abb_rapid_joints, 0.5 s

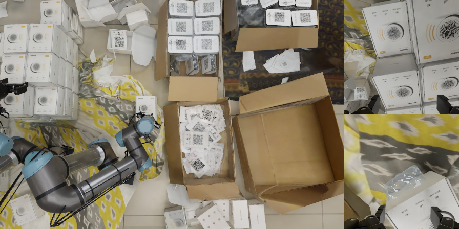R joints 40 -107 143 -130 -80 -30, 339 -324 102, 18 7 -98, 33 94 12, 73. L joints 72 -126 111 -103 -81 -15, 375 263 441, 49 1 -87, 1 100 2, 88. Camera 250 -476 1529, 10 2 -100, 18 -98 0
T_ROB_R: MoveAbsJ [40.2,-106.5,142.6,-130.0,-79.8,-29.8], vmax, fine, tool0;
T_ROB_R: g_MoveTo 72.8;
T_ROB_L: MoveAbsJ [72.4,-126.3,111.1,-102.6,-81.2,-14.8], vmax, fine, tool0;
T_ROB_L: g_MoveTo 87.6;

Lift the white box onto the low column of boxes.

T_ROB_R: MoveAbsJ [42.8,-97.3,134.2,-127.1,-80.8,1.6], vmax, fine, tool0;
T_ROB_R: g_MoveTo 73.3;
